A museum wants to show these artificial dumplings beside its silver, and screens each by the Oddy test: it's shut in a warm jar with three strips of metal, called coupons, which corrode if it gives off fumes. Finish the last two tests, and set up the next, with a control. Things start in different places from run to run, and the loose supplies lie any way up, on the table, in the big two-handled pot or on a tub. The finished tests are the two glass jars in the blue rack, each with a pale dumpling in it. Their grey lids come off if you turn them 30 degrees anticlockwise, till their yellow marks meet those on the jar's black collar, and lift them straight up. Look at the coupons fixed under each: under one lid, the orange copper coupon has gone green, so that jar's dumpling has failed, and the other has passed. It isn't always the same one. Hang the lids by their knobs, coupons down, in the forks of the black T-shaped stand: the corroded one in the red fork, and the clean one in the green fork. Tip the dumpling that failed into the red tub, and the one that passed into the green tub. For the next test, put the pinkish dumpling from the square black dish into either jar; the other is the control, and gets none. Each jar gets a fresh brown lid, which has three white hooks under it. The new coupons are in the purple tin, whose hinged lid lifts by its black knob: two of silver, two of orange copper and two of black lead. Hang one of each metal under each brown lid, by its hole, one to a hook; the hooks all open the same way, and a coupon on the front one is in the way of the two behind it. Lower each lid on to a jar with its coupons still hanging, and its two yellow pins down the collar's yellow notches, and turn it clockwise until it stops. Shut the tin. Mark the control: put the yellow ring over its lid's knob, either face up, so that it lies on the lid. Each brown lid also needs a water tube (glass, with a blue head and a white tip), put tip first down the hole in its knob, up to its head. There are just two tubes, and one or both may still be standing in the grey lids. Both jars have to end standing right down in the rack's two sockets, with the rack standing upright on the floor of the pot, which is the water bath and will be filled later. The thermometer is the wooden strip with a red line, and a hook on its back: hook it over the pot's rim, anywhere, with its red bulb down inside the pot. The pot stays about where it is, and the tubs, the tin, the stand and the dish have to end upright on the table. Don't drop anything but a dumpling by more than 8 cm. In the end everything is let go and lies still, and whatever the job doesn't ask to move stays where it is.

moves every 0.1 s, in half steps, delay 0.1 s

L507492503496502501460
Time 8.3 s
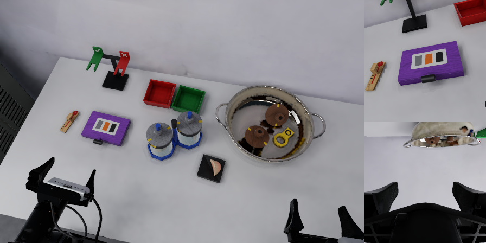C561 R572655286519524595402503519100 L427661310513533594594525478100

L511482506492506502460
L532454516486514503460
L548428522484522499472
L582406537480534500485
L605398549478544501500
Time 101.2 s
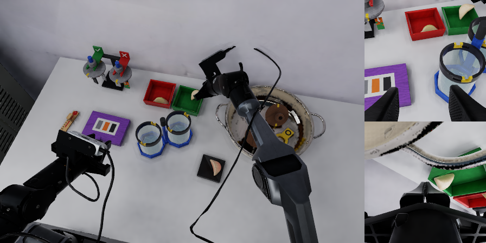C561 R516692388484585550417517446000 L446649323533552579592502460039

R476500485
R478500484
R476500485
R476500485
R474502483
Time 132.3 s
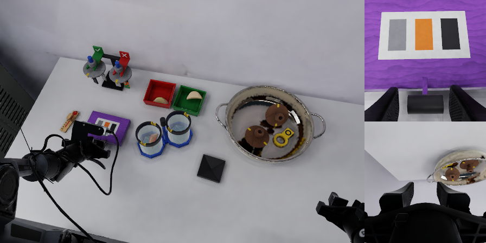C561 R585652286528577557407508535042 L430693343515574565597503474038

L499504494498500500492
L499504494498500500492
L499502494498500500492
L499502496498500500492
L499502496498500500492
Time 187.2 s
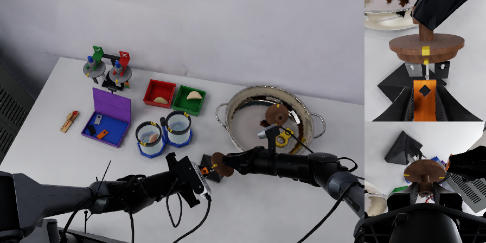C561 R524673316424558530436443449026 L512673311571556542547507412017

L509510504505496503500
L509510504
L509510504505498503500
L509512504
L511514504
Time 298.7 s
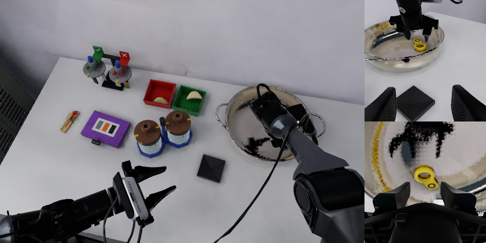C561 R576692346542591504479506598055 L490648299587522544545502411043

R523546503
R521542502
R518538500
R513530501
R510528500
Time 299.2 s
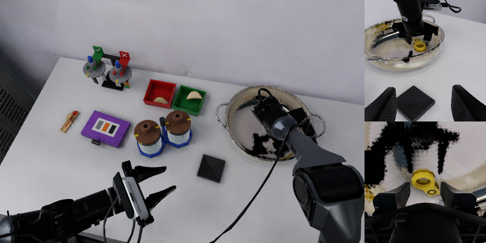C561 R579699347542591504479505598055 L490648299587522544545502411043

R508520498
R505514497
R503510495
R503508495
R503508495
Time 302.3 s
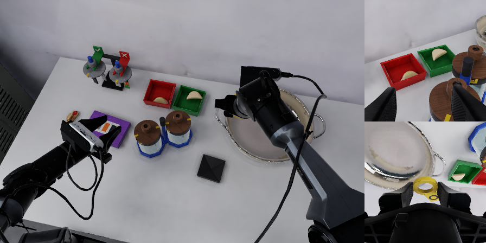C561 R532658346509593536400508504044 L452649335559526576578503438043

R320486510503402503500
R320488508503408503500
R347506503501428504500
R375524499500444502500
R420536497500462502500
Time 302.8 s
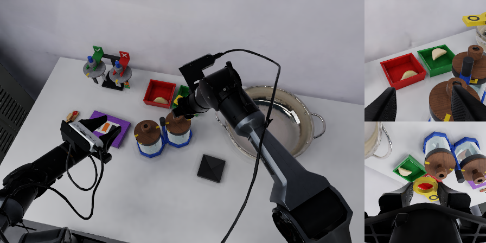C561 R501659347486593534416507447044 L452649335559526576579502438043

R451538498501474504500
R471518500503486505500
R478502503503492505500
R484494501503496505500
R486492501503496505500
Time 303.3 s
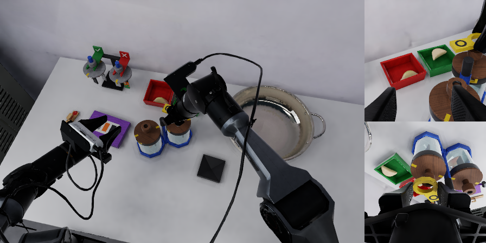C561 R495666346483594531423507436044 L452649335559526576579502438043

R486488501503496505500
R486488501503496505500
R488490501
R492490500
R494492501
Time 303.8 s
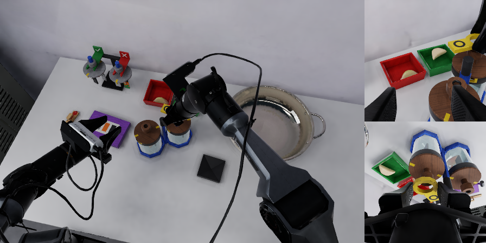C561 R494666346481593531424506435044 L452649335559526576579502438043

R496492501
R498494498
R498494498
R498494500
R498494500
R500496500
hold
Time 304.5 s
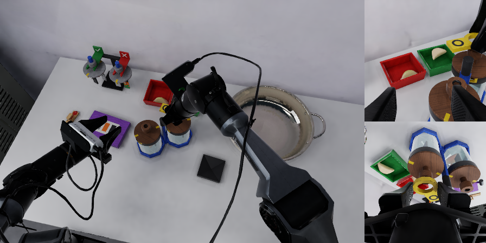C561 R493665347480593532425506435044 L452649335559526576579502438043

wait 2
R502502500498498500500
R502506500497494503500
R502508502497494503500
R504510501497494503500
R507512503
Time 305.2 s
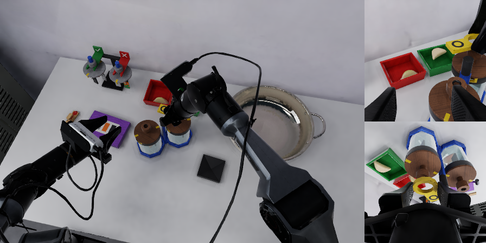C561 R492665346477593530427504432044 L452649335559526576579502438043

R509516504
R507520505
R507526505
R509530502
R509534502
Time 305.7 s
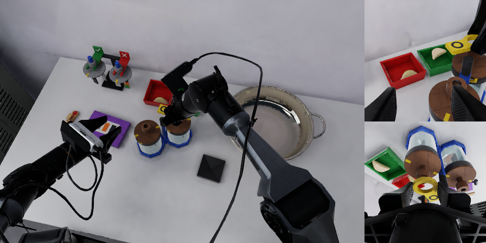C561 R492666346476592530428504431044 L452649335559526576579502438043

R509540502
R507542505
R507550505
R509560502
R510558500493502495500
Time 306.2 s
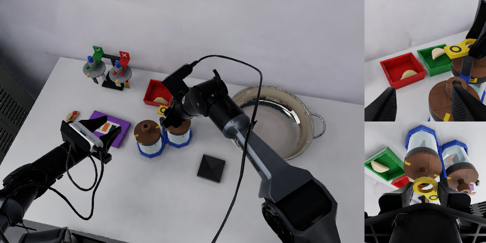C561 R491667347475591532428504431044 L452649335559526576579502438043

R512558497490502494500
R511560496489502494500
R511560496489502494500
R513560495489502494500
R513558493488500492500
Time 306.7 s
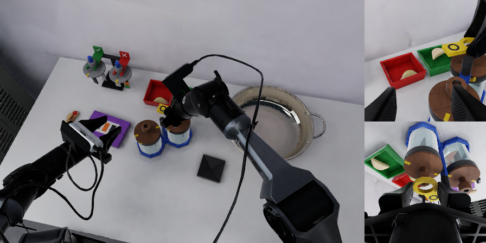C561 R491667348473590534427505431044 L452649335559526576579502438043

R513558493488500492500
R512558491488500492500
R512558491488502492500
R513558493488502492500
R513558493488502492500
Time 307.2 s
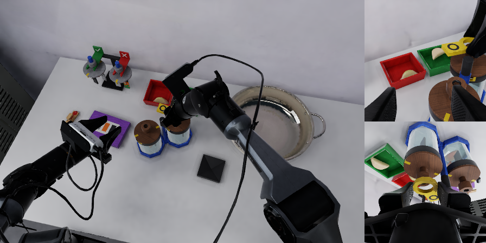C561 R491667348473590535427505431044 L452649335559526576579502438043

R512558491488502492500
R513558493488502492500
R500500500500500500500
hold
R502506500
R502506502
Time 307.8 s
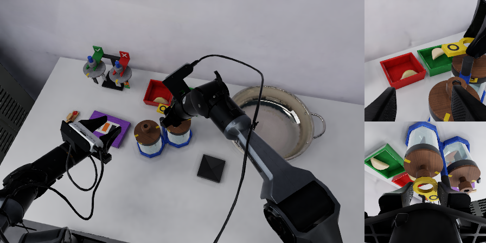C561 R491667348473590535427505431044 L452649335559526576579502438043

R502506502
R502506502
R506500499497500497500
R508496498495500495500
R511494496490500494500
R513490493489502494500
R515486495490502494500
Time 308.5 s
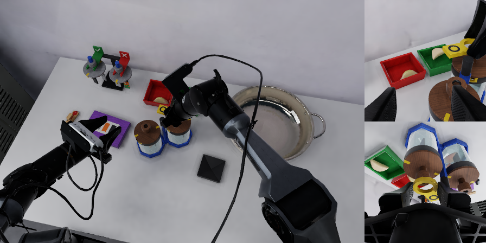C561 R491667347474591531428504431044 L452649335559526576579502438043

R516482497493502495500
R512484499
R511488502
R507492505
R505492505
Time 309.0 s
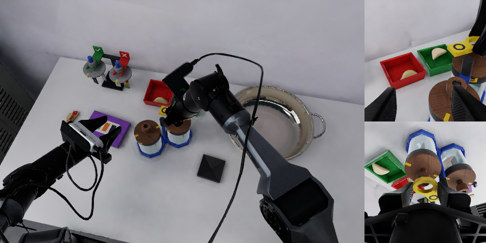C561 R493666346476593527428502430044 L452649335559526576579502438043

R505492503
R505496503
R502498502
hold
hold
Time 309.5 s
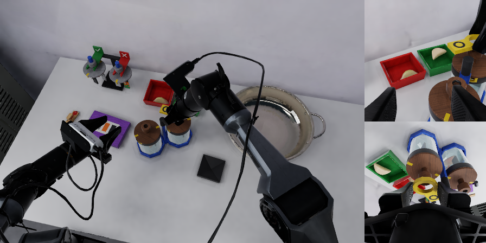C561 R493665346477593527428502431044 L452649335559526576579502438043

hold
hold
R498500500
R496502499502502502500
R496502499
R496502499
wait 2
R498500500
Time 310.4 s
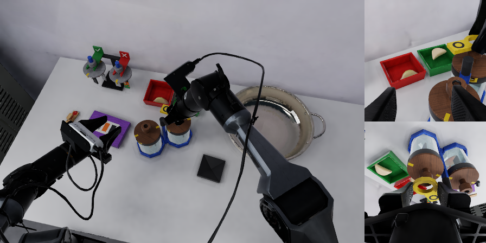C561 R493666347477593528427503432044 L452649335559526576579502438043

R498504500
R498508500
R498510498
R498512498
R498514498
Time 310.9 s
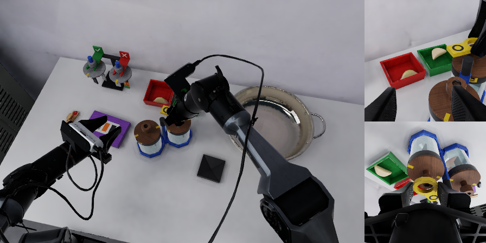C561 R493668347477593529426503432044 L452649335559526576579502438043

R498526498
R498538498
R498548498
R498558498494498499500
R499556496493498497500
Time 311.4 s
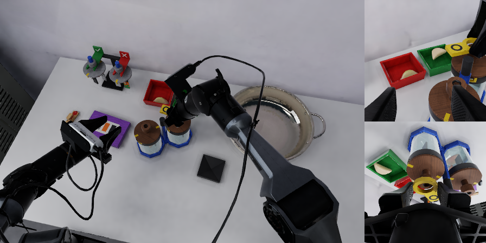C561 R493669347476592531426503433044 L452649335559526576579502438043

R497538497496498499500
R496516499
R496510499
R496508499
R496508499
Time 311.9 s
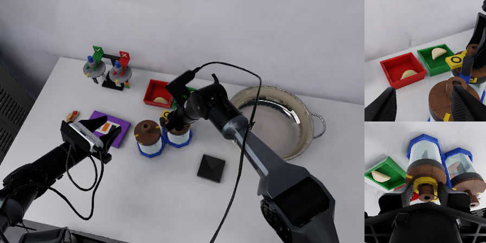C561 R493674347477593530426503432044 L452649335559526576579502438043

R498508498
R498508498
R498506498
R500504498
hold
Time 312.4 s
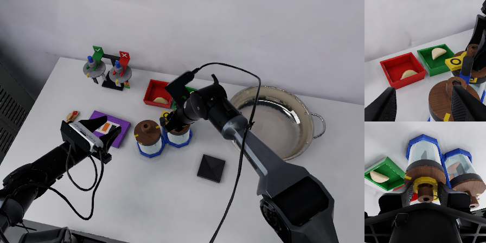C561 R493675346477593529427503432044 L452649335559526576579502438043

hold
hold
hold
R500500500500500500514 L498488519505496503484
R500500500500500500511 L495478536507494505484
R502490498500500500506 L489460570510484510492
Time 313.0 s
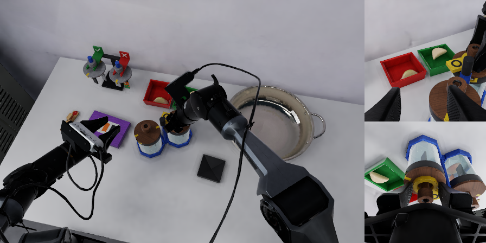C561 R493675346477593529427503432051 L452649336559527576579503439032

R505484495 L484448598513474514500
R512464489 L480450623506460517500
R519442482 L475460638496450519500
R529434473 L473476641477444517500
R535434472 L472492635464442512500
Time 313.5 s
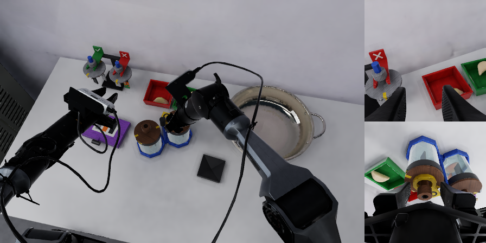C561 R494672345477593528427503432054 L449642357538531587589514456028

R558446457498506498500 L474514626452446504500
R578458442493510497500 L476528618447450499500
R610466421491516496500 L487548601443462494500
R631468406489520494500 L497558589445470490500
R645470397491526496500 L504558567457482489500
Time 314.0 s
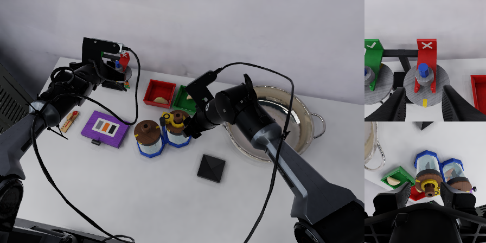C561 R508662334479594527423502436054 L444647383506560580599509486028

R651472396493530497500 L504552554467488491500
R653476393500538498500 L503528532482494494500
R653480395506546499500 L503506516491498496500
R653482395516556501500 L503492505
R656480401525562501500 L503486503
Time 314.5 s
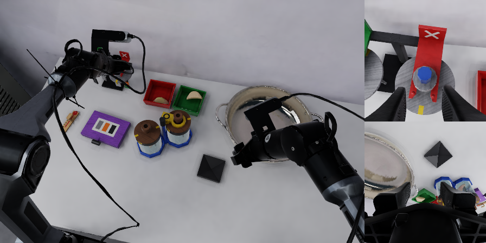C561 R538657313487595529410501456054 L445657391503575567600503492028

R659480402533570499500 L502486502
R659480402538574498500 L502488502
R649482406540576495500 L502490502
R640482410537576492500 L502492502
R615484426529566492500 L500494500
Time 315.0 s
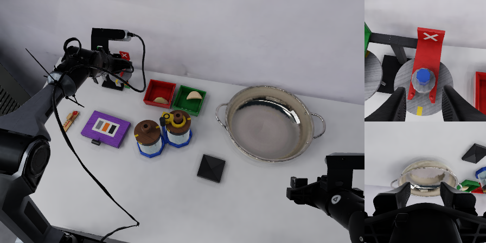C561 R569654294508585552400506506054 L445656391503574567600503492028

R596486440523556491500 L500496500
R558490465513534495500
R531494483507518496500
R513496493502506498500
R505496497
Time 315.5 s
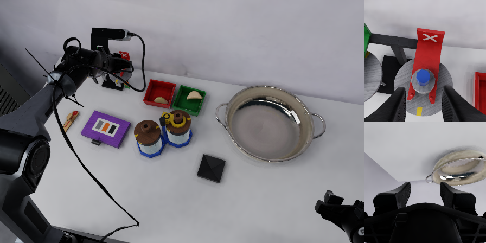C561 R584652286527578557407506535054 L445656392504574567600502492028

R504496499
R502496500
R502496500
R502496500
R502496500
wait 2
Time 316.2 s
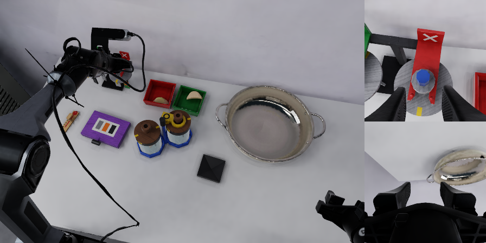C561 R585652286528577557407507536054 L445656392504574567600502492028

hold
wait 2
L500510510
L500520520
L502532530
L504544536
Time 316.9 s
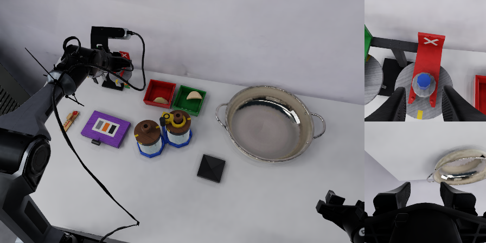C561 R585652286528577557407507536054 L445656393504574567600502492028

L504546536
L503542534
L503530524
L503520516
L502512508
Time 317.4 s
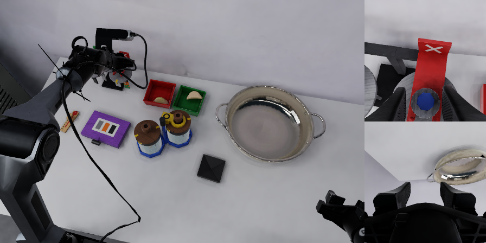C561 R585652286528577557407507536054 L445662398503575567600502492028

L501510506
L503510505
L503510505
L503510503
L500506502
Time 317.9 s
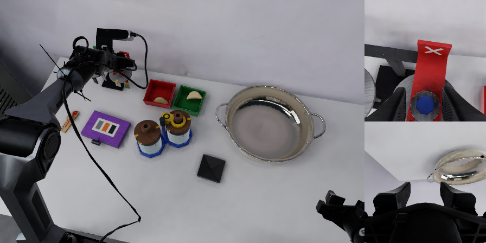C561 R584652286528577557407507536054 L445663399503574567600502492028

L502504502
L500502500
hold
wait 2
L500500500502500502472
L500500500502500502472
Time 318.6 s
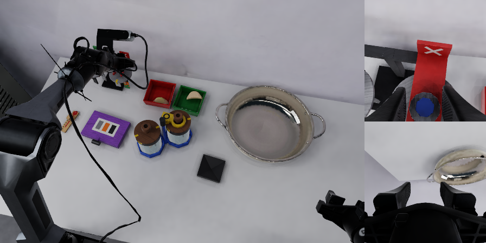C561 R584652286528577557407507536054 L445663399504574567600502492021

L500500500500500502486
L500502498500500500488
L500502498500500500488
L500502498500500500488
hold
hold
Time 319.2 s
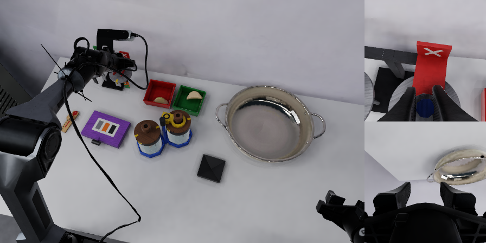C561 R584652286528577557407507536054 L445663399504573568600502492013

L500496498
L500490498
L499478496
L499466496
L499444496
L502424498
L501412496
L501410496
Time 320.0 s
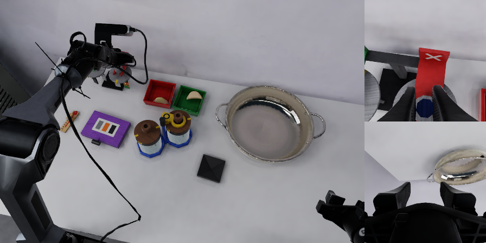C561 R584652286528577557407507536054 L445657399503574567600503493013

L508414488
L513418483500504498490
L542428456500512498490
L567434432500520500490
L601446400500534500490
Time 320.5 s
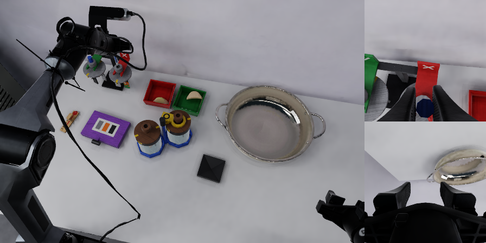C561 R584652286528577557407507536054 L448642396504574568599503490013

L621460380498544500490
L631474369496550501490
L634482364496554501490
L632490365496554501490
L630496365496552499490
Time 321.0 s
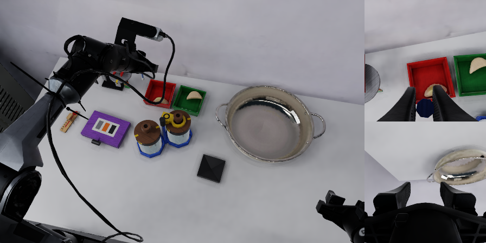C561 R584652286528577557407507536054 L473636373524574563592504460013

L615508381496542499490
L600518396498532498490
L569526430500520498490
L546530457502512498490
L521518483502506498490
